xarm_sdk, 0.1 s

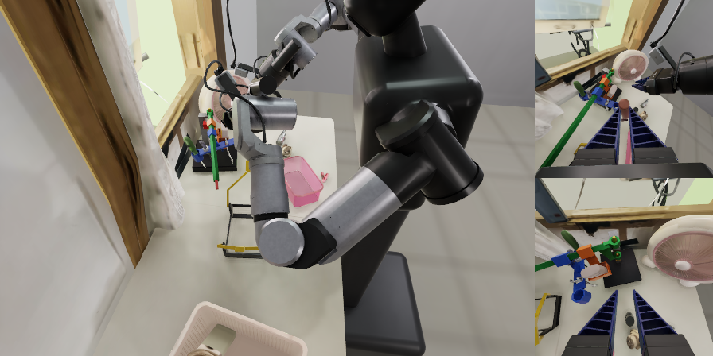R 407 -277 233, 64 -2 -77, -3 -100 0, 29. L 382 -97 337, 37 -79 -48, -74 -57 36, 16. Camera 215 637 828, 8 -70 -71, -99 -12 1
right.set_servo_cartesian([406.9, -277.1, 232.5, 179.9, -39.9, -1.5])
right.set_gripper_position(241)
left.set_servo_cartesian([381.6, -97.4, 337.3, 143.3, -53.0, -21.6])
left.set_gripper_position(134)

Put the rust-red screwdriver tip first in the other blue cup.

right.set_servo_cartesian([407.2, -276.9, 232.6, 179.9, -39.9, -1.5])
right.set_gripper_position(244)
left.set_servo_cartesian([391.8, -115.6, 328.2, 147.0, -53.4, -24.7])
left.set_gripper_position(0)
